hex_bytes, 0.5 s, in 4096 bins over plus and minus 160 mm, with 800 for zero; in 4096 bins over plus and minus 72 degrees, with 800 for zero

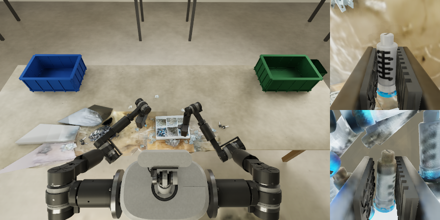R 156 1257 669, 1 100 0, 22 0 98, 14. L -156 1222 716, 1 100 1, 31 -1 95, 12. Camera 1275, 0 82 57, 100 -1 0

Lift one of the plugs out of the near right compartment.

7FE80580F801800805F9E81180F953800800800FED
